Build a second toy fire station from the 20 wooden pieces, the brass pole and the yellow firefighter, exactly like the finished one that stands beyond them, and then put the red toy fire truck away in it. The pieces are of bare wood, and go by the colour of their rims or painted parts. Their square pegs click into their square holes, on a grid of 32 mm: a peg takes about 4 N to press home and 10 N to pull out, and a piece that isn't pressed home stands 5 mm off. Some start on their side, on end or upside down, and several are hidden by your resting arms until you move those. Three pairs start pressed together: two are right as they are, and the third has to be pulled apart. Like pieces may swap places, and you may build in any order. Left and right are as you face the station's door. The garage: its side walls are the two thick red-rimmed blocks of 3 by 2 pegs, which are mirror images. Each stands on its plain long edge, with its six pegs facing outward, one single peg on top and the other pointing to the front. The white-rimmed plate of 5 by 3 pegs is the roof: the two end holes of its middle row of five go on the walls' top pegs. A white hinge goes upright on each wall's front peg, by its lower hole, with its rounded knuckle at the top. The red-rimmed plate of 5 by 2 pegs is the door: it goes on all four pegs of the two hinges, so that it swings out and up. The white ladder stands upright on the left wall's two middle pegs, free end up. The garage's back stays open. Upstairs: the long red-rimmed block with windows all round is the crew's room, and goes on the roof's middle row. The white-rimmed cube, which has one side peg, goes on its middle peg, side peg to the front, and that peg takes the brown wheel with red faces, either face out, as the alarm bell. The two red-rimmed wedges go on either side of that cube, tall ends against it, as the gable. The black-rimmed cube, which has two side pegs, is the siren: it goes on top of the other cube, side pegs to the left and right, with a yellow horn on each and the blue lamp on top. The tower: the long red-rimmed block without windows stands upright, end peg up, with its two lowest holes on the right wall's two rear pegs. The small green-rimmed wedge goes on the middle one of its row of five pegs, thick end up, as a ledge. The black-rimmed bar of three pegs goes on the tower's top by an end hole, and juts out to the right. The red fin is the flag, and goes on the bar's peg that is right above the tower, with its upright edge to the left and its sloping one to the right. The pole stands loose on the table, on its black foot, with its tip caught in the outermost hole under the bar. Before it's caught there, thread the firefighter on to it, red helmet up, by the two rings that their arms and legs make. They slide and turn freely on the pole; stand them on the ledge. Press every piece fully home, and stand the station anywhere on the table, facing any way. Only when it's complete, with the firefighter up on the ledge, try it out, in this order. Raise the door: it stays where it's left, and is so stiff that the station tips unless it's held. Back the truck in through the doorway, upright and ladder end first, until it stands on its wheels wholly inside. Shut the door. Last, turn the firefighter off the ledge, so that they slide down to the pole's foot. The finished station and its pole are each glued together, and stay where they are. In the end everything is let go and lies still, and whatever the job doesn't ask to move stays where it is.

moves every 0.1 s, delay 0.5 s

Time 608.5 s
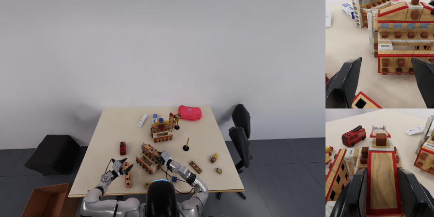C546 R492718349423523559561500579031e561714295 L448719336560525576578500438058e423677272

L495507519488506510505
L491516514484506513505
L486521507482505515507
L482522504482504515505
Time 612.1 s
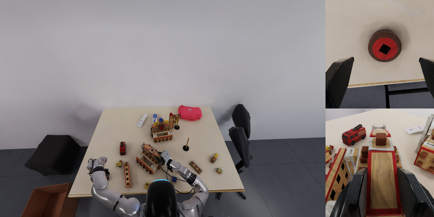C546 R492718349423524559561501579031e561713295 L402738319500600501600500490077e428680289

L499507500
L499515500
L499520500
L500519502
L499515502
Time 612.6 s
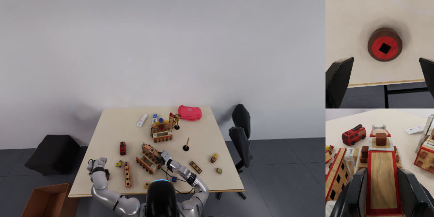C546 R492718349423524559561501579031e561713295 L402739318500600500600500491077e428680289

L499512502
L499508501
L499507501
L499503500
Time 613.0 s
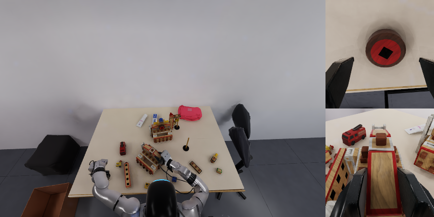C546 R492718349423524559561501579031e561713295 L402745317500600498600500491077e428683290

L498501500
L498500500501500500460
L498500499501500500460
L498499499500500500460
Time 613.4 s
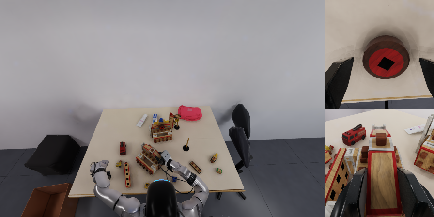C546 R492718349423524559561501579031e561713295 L402749318500600499600500491077e428686291

L498499499500500501460
L498499499500500501460
L499499499500500500460
L498496499
